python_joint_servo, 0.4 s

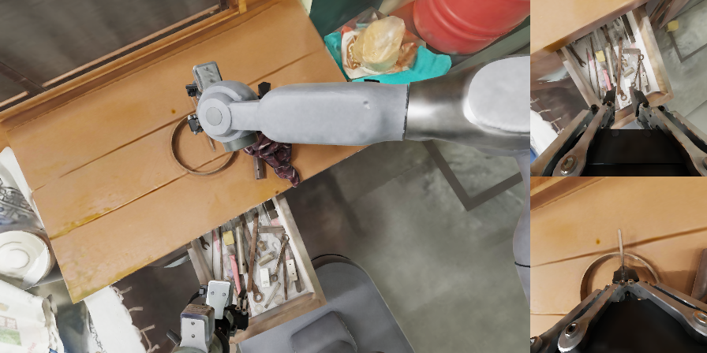R joints -151 -70 99 71 154 -17 46, 658 -5 25, 39 17 -91, -7 -98 -21, 4. L joints -27 -27 81 -140 -123 33 -47, 276 99 52, 20 -31 -93, -55 -82 16, 24. Camera 358 -12 751, 15 -8 -99, -49 -87 0
right.servo_j([-2.633, -1.227, 1.730, 1.231, 2.683, -0.299, 0.804])
right.gripper.move(0.004)
left.servo_j([-0.478, -0.467, 1.420, -2.443, -2.153, 0.569, -0.828])
left.gripper.move(0.024)

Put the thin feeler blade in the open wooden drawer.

right.servo_j([-2.672, -1.216, 1.798, 1.228, 2.643, -0.319, 0.841])
right.gripper.move(0.000)
left.servo_j([-0.697, -0.387, 1.432, -2.349, -2.206, 0.727, -0.816])
left.gripper.move(0.025)
